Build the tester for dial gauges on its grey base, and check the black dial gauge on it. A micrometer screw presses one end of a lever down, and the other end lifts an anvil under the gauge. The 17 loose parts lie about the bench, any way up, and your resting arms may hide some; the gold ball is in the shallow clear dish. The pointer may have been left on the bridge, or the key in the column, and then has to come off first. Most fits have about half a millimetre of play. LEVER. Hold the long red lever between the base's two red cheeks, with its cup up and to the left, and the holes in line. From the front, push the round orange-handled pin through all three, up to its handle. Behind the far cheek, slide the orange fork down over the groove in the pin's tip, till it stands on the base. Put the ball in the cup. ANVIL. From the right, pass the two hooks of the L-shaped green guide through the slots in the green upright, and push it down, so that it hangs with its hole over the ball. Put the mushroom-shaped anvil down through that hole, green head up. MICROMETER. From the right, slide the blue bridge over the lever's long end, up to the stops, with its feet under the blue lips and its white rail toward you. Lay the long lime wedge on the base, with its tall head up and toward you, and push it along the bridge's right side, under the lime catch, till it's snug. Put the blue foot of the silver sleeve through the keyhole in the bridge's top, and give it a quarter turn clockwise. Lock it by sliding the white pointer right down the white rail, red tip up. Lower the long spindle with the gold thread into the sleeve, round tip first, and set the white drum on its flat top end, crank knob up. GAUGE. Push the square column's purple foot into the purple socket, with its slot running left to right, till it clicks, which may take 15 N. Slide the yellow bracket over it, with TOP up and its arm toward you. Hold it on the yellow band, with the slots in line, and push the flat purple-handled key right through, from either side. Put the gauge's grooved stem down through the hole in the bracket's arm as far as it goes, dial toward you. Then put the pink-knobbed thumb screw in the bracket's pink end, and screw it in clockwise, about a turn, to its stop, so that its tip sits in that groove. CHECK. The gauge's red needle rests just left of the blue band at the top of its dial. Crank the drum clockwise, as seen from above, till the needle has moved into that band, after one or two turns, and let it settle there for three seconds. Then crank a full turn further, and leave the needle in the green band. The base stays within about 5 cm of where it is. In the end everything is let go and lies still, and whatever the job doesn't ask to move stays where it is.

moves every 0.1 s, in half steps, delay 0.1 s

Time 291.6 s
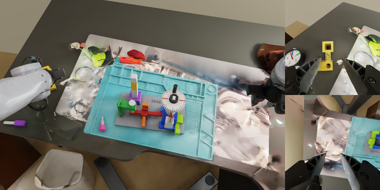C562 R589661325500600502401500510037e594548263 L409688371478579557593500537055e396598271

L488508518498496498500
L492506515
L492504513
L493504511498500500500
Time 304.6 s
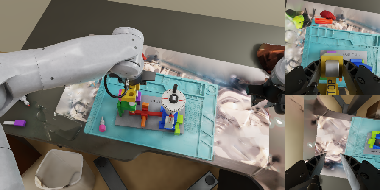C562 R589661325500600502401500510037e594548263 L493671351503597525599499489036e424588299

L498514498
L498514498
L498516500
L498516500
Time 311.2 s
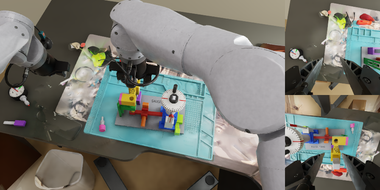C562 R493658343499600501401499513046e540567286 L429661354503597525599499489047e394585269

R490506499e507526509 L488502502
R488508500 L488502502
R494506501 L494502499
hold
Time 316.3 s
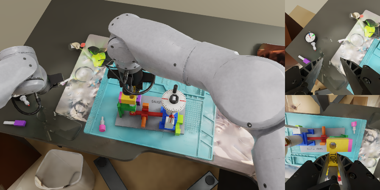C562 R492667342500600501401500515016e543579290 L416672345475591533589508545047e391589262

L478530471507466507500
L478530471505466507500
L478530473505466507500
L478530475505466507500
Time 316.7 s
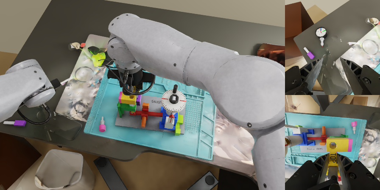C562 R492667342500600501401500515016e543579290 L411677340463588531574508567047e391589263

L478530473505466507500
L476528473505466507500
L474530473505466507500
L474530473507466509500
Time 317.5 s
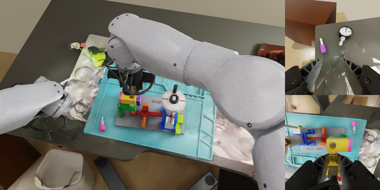C562 R492667342500600501401500515016e543579290 L401688331442580515531504595047e395592271

L484518484503478506500
L491510491501488504500
L493508493500492502500
L493510491502488502500
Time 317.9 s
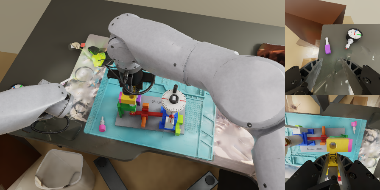C562 R492667342500600501401500515016e543579290 L399690329439578511520503598047e397593274

L490510489502488502500e508496513
L493510493502488502500e508494515
L489506495503488504500
L491506495503490504500
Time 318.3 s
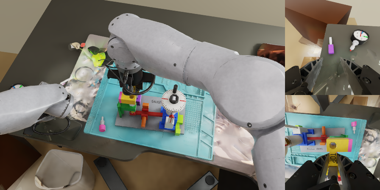C562 R492667342500600501401500515016e543579290 L397692327437577507511500599047e398593275

L495506495500494502500
L497504496
hold
hold
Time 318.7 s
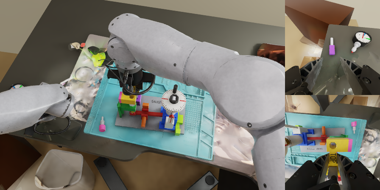C562 R492667342500600501401500515016e543579290 L397693326436577505509500600047e398594276

hold
L486514502498500500493
L474524504498500502493
L472524504
L484516504
L488512504
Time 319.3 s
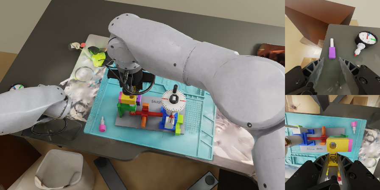C562 R492667342500600501401500515016e543579290 L392697327435576505509501600040e399595276

L488512504
L488512502
L490512503
L492510503
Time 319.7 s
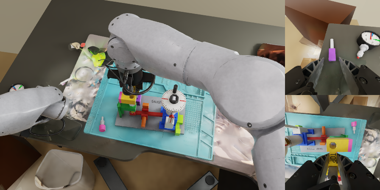C562 R492667342500600501401500515016e543579290 L390699327435576505509501600040e399596276

L492510503
L492510503
L496506503
L498504500500500500460
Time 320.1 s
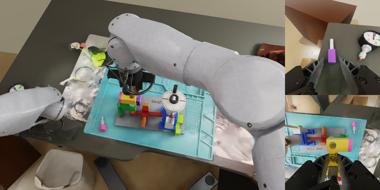C562 R492667342500600501401500515016e543579290 L388701328435576505508501600039e399597277

L498504500500500500461
L499504494498498500474
L500498500500500500481
L502498500500500500481
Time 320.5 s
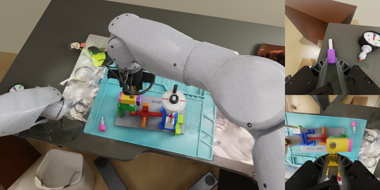C562 R492667342500600501401500515016e543579290 L388701328435576504508501600020e399597277

L502498500500500500481
hold
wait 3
L500470502500504502490
L499442504503508504490
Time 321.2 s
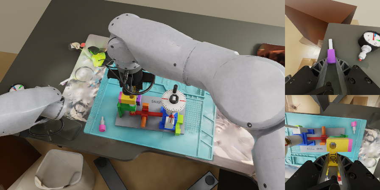C562 R492667342500600501401500515016e543579290 L388699327434575505509501600020e398596276

L498444512510518511490
L496460517512528516490
L500474512511530519490
L498474512511530521490
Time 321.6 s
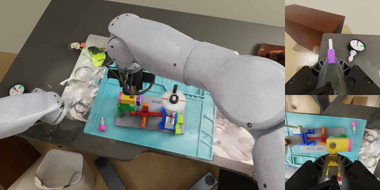C562 R492667342500600501401500515016e543579290 L387689331429567523526495596020e396593272

L498476514509530521490
L498478512509530519490
L498476514511530519490
L495476511511530521490
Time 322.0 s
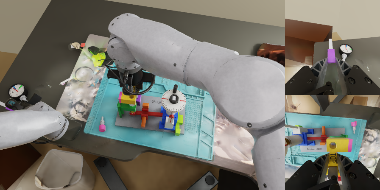C562 R492667342500600501401500515016e543579290 L387683335427553544548493587020e394592269

L496476513511530521490
L495478511511528519490e485508468
L502478512511528521490e488512473
L507484507509528521490
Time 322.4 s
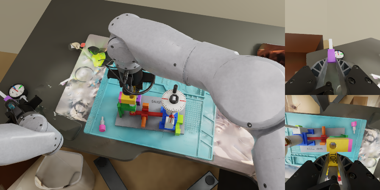C562 R492667342500600501401500515016e543579290 L387677339433537564567495574020e392593266

L519490507507528523490
L525492505508528525490
L531494508508528525490
L529494508506528525490
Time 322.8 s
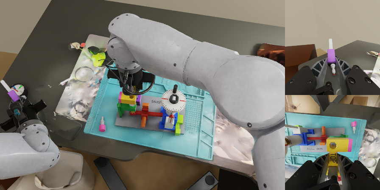C562 R492667342500600501401500515016e543579290 L392674342443520579581503558020e393595266

L530494510506528525490e499522494
L527492508508528525490e496524486
L523492505508526525490
L523494507508526527490
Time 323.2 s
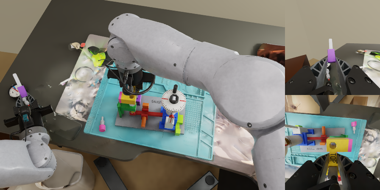C562 R492667342500600501401500515016e543579290 L399672344458506591590516540020e393599266

L528492510508526527490
L530494510508528527490e496516486
L530492510508526527490e493516481
L521492507508524527490
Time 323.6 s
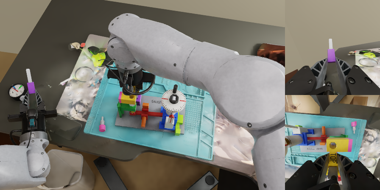C562 R492667342500600502401500515016e543579290 L407669347478494597592532523020e394601266

L525490509508524529490
L526488511508524531490
L528490510506524529490
L528490510506524529490e496506486
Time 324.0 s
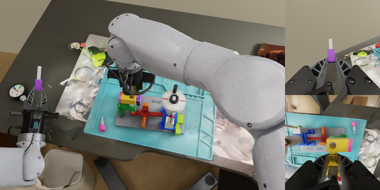C562 R492667342500600502401500515016e543579290 L413667349498486599586550509020e393603265

L528488512508524531490e496506484
L524488511510522531490
L526488511510522529490
L528488512508522529490
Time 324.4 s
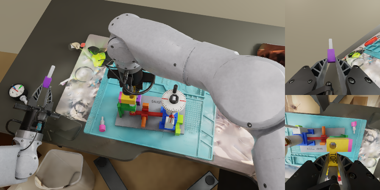C562 R492667342500600502401500515016e543579290 L420665351519481596574567498020e393603264

L530486514508524531490
L528486514510524531490
L538492513510522531490
L552498509510520531490
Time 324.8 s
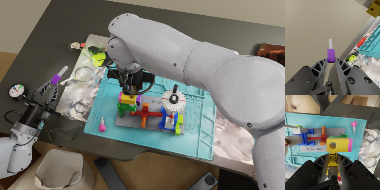C562 R492667342500600502401500515016e543579290 L427663353540482590557582491020e393602264

L562500508512522531490
L562500508512522531490e502506502
L564500509512520531490e502504502
L560498508512518529490
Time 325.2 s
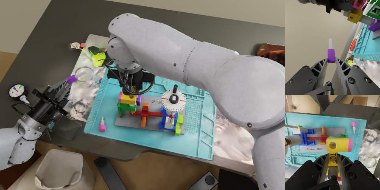C562 R492667342500600502401500515016e543579290 L441663354557486581535593491020e394602266

L564500507510520531490
L566496509512522531490
L566494509514522528490
L558496510511518525490
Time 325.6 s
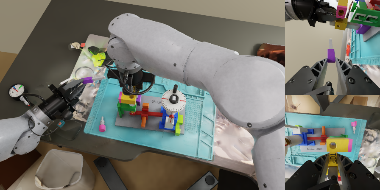C562 R492667342500600502401500515016e543579290 L454665354572495570512599495020e394602267

L540494509508512517490
L533494506506508511490
L531496504503506510490
L531496502503506508490
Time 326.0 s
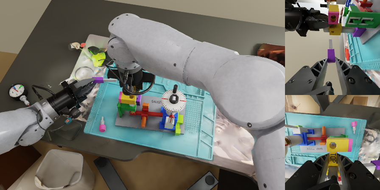C562 R492667342500600502401500515016e543579290 L462665355577501564501600498020e395601269

L525494503505506505490
L520496501505504503490
L517496504503502504490
L516498502501502504490
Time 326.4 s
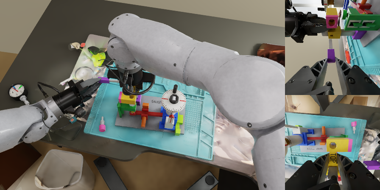C562 R492667342500600502401500515016e543579290 L466665355578502562498600499020e396601270

L516496502503504504490
L514496502503504504490
L510496503
L505496503
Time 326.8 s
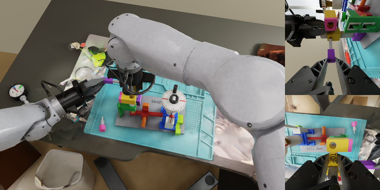C562 R492667342500600502401500515016e543579290 L468665355580504561495600500020e396601271

L502498502
hold
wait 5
L504500501500500502490
R500500498502498500490 L506500503499500504490
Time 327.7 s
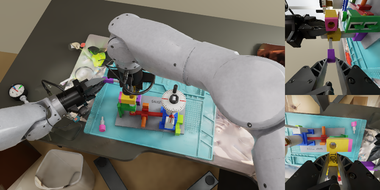C562 R492667342500600502401500515016e544579290 L468665355579504561495600500020e396601271

L510498501
L510494501
L510498499
L510498499
